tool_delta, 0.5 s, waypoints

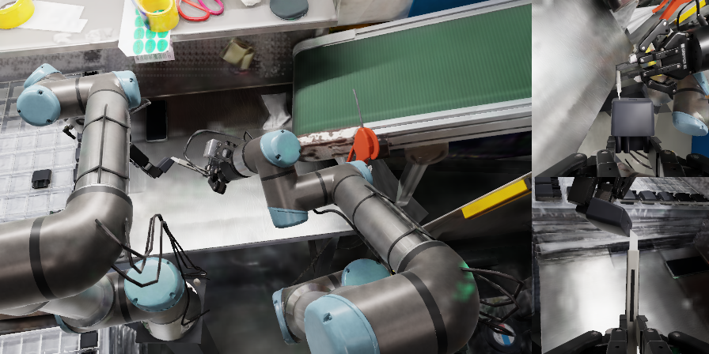R -145 990 617, -57 77 30, 20 -22 95, 13. L -272 932 583, 68 65 -35, 42 -73 -53, 36. Camera 1190, 0 85 52, 100 0 0

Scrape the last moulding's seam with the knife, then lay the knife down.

R504492469500500500487 L500500500500500500464
